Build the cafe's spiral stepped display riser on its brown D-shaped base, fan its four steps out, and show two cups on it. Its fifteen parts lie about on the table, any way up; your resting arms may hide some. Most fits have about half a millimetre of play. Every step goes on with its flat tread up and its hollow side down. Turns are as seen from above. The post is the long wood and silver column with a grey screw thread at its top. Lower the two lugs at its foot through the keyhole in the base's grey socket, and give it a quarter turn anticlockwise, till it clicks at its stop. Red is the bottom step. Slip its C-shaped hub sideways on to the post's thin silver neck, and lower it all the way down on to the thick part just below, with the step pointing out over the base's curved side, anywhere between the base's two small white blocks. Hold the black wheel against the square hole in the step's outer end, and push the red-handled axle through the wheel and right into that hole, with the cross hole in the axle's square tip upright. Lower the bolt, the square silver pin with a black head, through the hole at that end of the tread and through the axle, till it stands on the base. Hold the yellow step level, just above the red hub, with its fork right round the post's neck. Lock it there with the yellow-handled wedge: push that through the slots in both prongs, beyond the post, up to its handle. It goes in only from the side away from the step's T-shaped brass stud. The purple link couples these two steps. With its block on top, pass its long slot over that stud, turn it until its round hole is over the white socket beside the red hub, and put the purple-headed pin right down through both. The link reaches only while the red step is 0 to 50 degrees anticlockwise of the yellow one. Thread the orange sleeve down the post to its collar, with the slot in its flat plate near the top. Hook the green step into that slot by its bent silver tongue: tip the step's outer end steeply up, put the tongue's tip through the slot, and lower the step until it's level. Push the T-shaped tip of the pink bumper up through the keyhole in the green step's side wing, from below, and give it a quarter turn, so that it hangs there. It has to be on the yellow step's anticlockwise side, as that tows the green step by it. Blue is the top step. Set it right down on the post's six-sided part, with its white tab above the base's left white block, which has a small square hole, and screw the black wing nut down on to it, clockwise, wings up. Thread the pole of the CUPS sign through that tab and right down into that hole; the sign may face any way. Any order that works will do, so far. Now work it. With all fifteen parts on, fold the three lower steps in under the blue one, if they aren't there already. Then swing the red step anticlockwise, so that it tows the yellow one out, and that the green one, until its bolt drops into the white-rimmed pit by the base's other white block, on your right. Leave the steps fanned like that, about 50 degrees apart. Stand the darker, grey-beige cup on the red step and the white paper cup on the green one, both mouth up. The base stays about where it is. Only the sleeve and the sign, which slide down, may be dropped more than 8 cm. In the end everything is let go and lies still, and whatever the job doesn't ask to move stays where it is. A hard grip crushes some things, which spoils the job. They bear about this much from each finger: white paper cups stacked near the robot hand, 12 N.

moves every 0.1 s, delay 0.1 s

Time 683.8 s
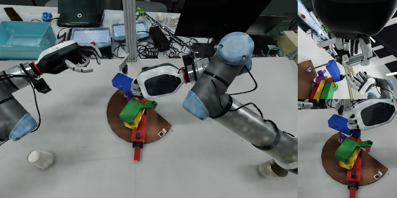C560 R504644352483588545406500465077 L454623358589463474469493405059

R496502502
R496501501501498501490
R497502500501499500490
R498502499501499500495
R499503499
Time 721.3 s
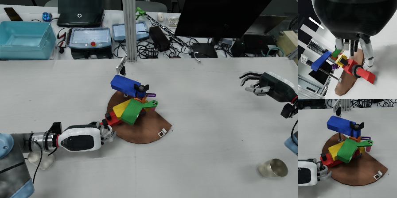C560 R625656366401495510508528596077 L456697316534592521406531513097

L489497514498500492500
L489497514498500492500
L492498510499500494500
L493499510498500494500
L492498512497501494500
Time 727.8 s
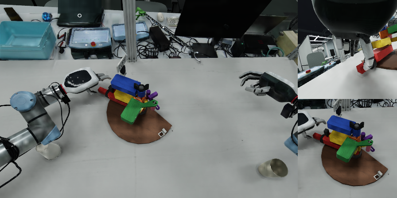C560 R625656366401495510508528596077 L443695382564577496436549441105

L501499504
L501499503
L501499504
L501499503
L501498502
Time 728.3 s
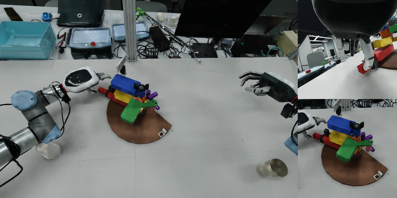C560 R625656366401495510508528596077 L443695384564577496436549441105

hold
hold
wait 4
L498490494
L495479489
L491463486498499499500
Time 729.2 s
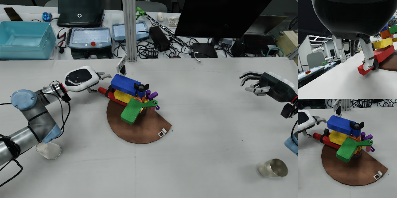C560 R625656366401495510508528596077 L444693383564577496436550441105

L488456488495497497500
L483452483490494494500
L478456478486492493500
L473458475483491492500
L473458476483491491500
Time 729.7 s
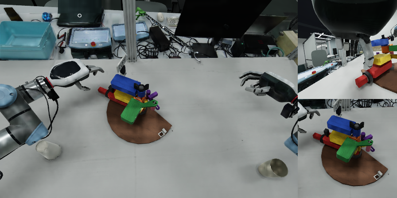C560 R625656366401495510508528596077 L437673375570571491444546431105

L473457475483491491500
L474457475484491491500
L474457475484491492500
L474458475483491491500
L483474484489494495500
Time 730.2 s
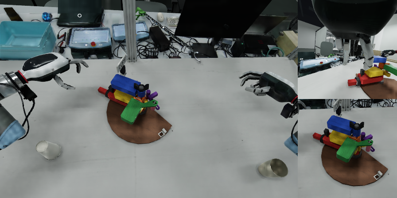C560 R625656366401495510508528596077 L426653364580558485461532414105

L492490493495497498500
L499502500
L501502499
L502501499
L501501499
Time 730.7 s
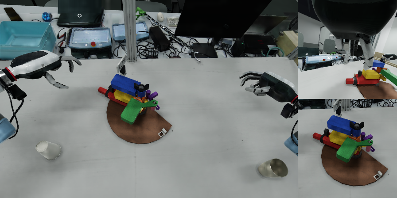C560 R625656366401495510508528596077 L423648362583554484465527410105

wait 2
L497505495498499499500
L489514484494496495500
L476527468489491491500
L463536453484487487500
L451539441480483485500
L442536434478480483500
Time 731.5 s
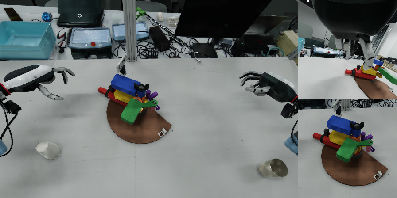C560 R625656366401495510508528596077 L414658349590542487478517404105

L436528431478478482500
L433518433480478482500
L433507438483478484500
L438498446486480486500
L446492457490483488500
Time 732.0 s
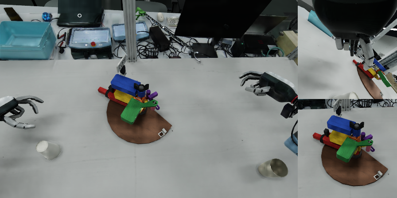C560 R625656366401495510508528596077 L385667320598515510512487402105

L457490469493487491500
L473492481496491494500
L488496492498496498500
L497499498
hold
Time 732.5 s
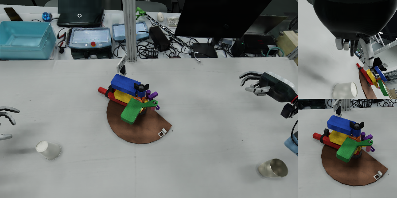C560 R625656366401495510508528596077 L371664309597506524525477406105

hold
hold
R486482496504497494511
R473465492507493488511
R462450489510491484516
R463451489509491484513
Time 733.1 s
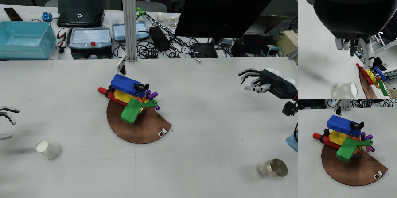C560 R620648364400504505506523597084 L371664309597507524525477406105

R462451489510492484515
R463451489510491483511
R462451489510491483508
R463450490510491483505
R475468494506495490505
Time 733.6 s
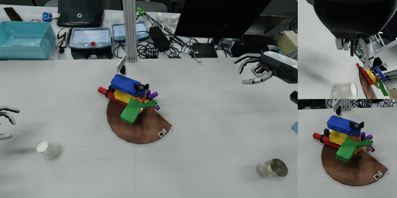C560 R603626359405530494496507600097 L371664309597507524525477406105

R489486497503498496500
hold
hold
hold
hold
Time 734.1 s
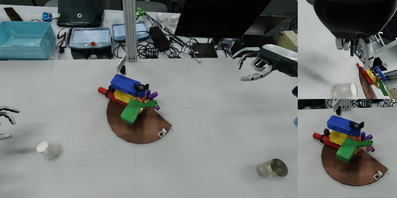C560 R599621358407536493494504600097 L371664309597507524525477406105

R497501501501499499500
R490504503502498497500
R479509507504497494500
R467515511506495490500
R456519513508494487500
R446522513510492485500
R437524512511491484500
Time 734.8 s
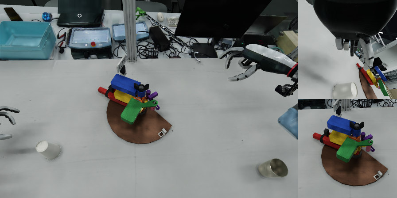C560 R586626361413549490487496599097 L371664309597507524525477406105

R430525510513490482500
R423525506514490481500
R419523501515489480500
R417521496515489480500
R417517491516489480500
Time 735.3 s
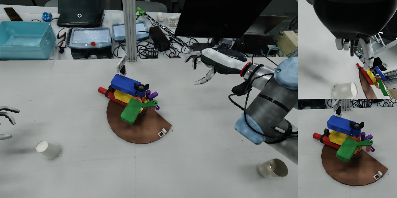C560 R553637364433573491468483593097 L371664309597507524525477406105

R418514485516490481500
R422509481515490481500
R427505478514491482500
R434501476513492484500
R441498475512493486500
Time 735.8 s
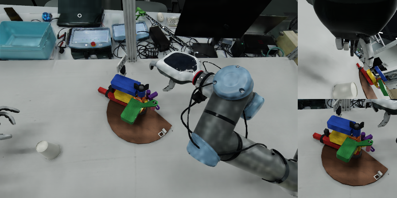C560 R518642357458591502448474581097 L371664309597507524525477406105

R450496476510493488500
R460495480509494490500
R471496484506496493500
R482497490504498495500
R492498495
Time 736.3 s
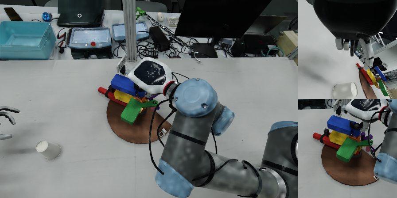C560 R499640348473595512437473573097 L371664309597507524525477406105

R498500499
hold
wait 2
R498504496501499499500
R496507491502499498500
R494510487503498497500
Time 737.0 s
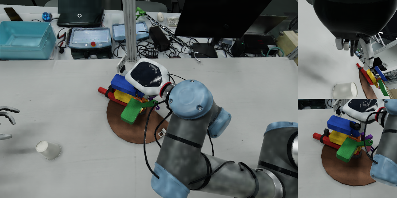C560 R498640346474596513435473571097 L371664309597507524525477406105

R494509487504498496500
R495510488504498496500
R495510488503498496500
R495510487503498497500
R495509488503498497500
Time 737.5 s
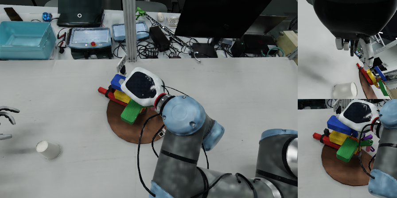C560 R495645341480596517432473568097 L371664309597507524525477406105

R495509488503498497500
R495509488503498497500
R495510487503498496500
R495510487504498496500
R495510488503498496500
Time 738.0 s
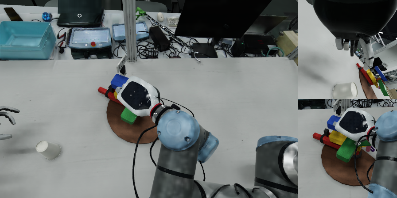C560 R493649335484596522428474565097 L371664309597507524525477406105

R494510488503498497500
R495510488503498497500
R495509489503499497500
R497511491503499497500
R498513493502499498500
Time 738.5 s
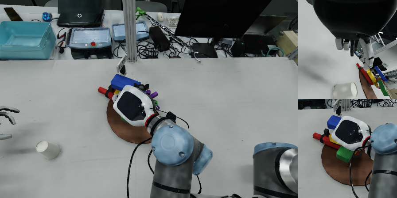C560 R490653330488596526425474561097 L371664309597507524525477406105

R497513494502499498500
R498513495
R498511496501499498500
R498509496
R499510496
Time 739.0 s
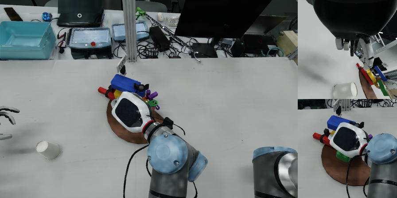C560 R489658328490595528424475560097 L371664309597507524525477406105

R499508497501500499500
R500507499
R501507500
R501508500
R501507500
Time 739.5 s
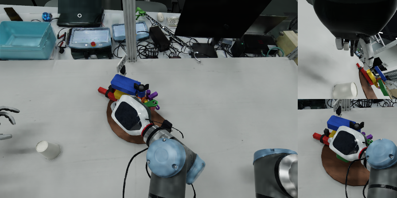C560 R488661327491595529423475559097 L371664309597507524525477406105

R501506500
R501506500
R501505500
R500505500
R500504500
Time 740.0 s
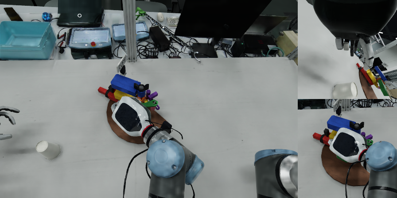C560 R489663327491595529423475559097 L371664309597507524525477406105

R501505500
R501504500
R501504500
R500504500
R501504500
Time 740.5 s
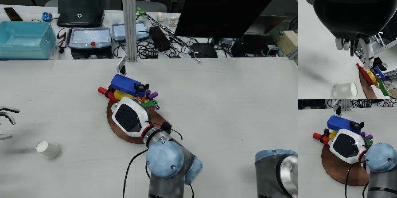C560 R488665327491595529423475559097 L371664309597507524525477406105

R501504500
R501503500
R500503500
R501504500
R501504500
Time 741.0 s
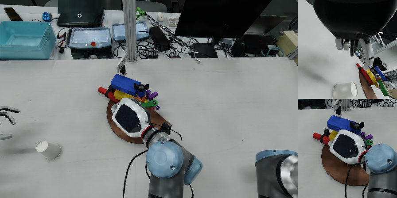C560 R488666327491595529423475559097 L371664309597507524525477406105

R501503500
hold
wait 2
R495501503
R489500505
R485499507
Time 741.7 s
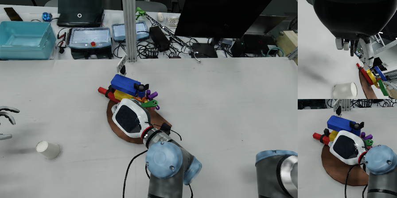C560 R488667327491595529423475559097 L371664309597507524525477406105

R484497507
R484498507
R483498506
R483498506
R483497506
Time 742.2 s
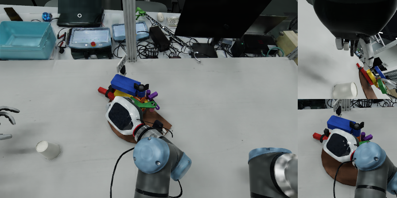C560 R481667329491595529423475559098 L371664309597507524525477406105

R487497506
R488497507
R487498508
R484498510
R484498510
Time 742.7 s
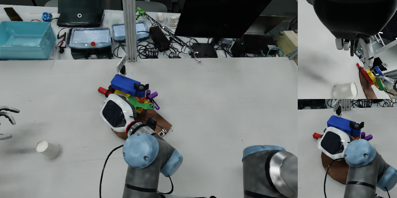C560 R475667332491595529423475559098 L371664309597507524525477406105

R485497510
R488497508
R489497510
R489498511
R487497513
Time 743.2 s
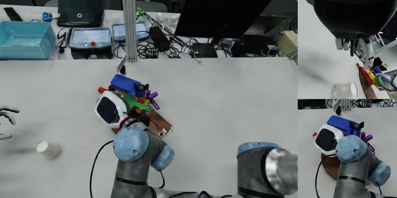C560 R470667335491595529423475559098 L371664309597507524525477406105

R487497513
R487497514
R490498511
R491497511
R492497512
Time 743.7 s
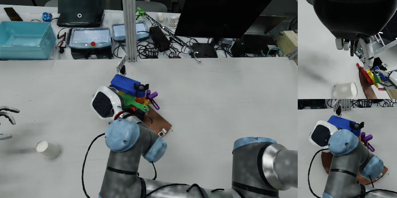C560 R465667340491595529423475559098 L371664309597507524525477406105

R490497516
R490497516
R490497516
R492497512
R493497513
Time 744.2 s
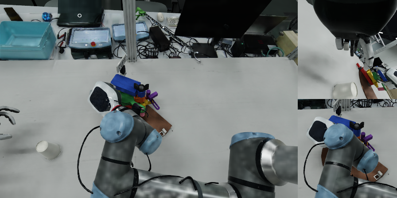C560 R461667346491595529423475559098 L371664309597507524525477406105

R494497514
R494497518
R494497517
R494497517
R495497514
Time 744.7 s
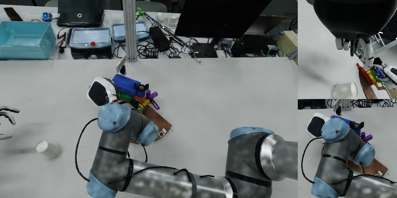C560 R459668352491595529423475559098 L371664309597507524525477406105

R496497513
R497497512
R498496512
R498496511
R498497510
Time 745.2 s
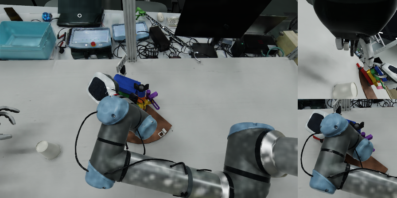C560 R458668357491595529423475559098 L371664309597507524525477406105

R498497509
R498497509
R498496508
R498497508
R498497506
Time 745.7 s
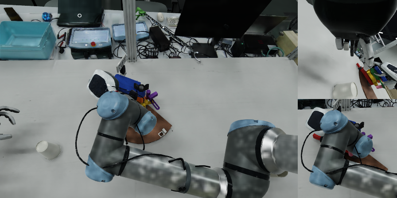C560 R458668361491595529423475559098 L371664309597507524525477406105

R499497506
R499497505
R499496505
R499497505
R499496505
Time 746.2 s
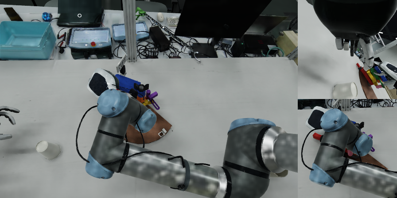C560 R458668363491595529423475559098 L371664309597507524525477406105

R499497505
R499497504
R499497504
R499497504
R499497505
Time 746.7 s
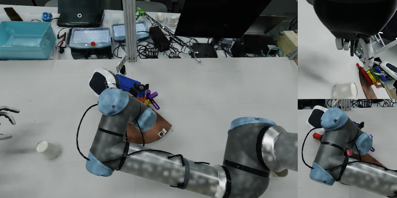C560 R458668364491595529423475559098 L371664309597507524525477406105

R499497505
R499496505
R499496504
R499496504
R499497504
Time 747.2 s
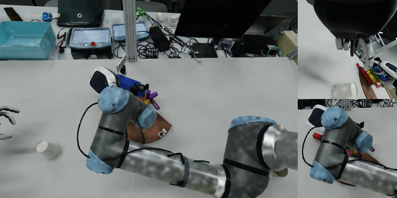C560 R458668365491595529423475559098 L371664309597507524525477406105

R498497503
R498497502
R499497501
R499497501
R499497501
R499497501
